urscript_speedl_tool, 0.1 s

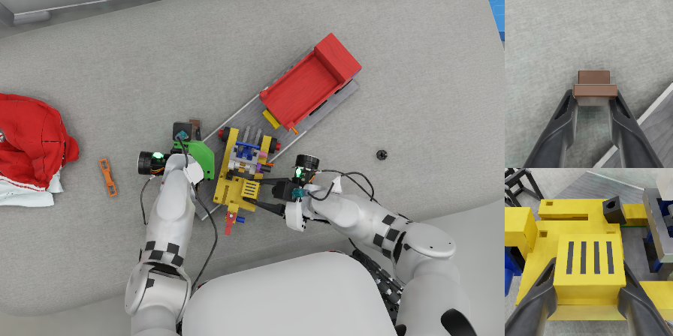R 8 972 48, -93 32 19, 22 7 97, 30. L -103 990 159, 7 63 78, 100 -1 -8, 19. Camera 1023, 1 100 9, 100 -1 0

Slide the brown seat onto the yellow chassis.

speedl(in_tool([0.000, 0.000, 0.000, 0.00, 0.00, 0.00]), a=5) # right
rq_move(255) # right
speedl(in_tool([0.023, 0.005, -0.017, 0.00, 0.00, 0.00]), a=5) # left
rq_move(255) # left
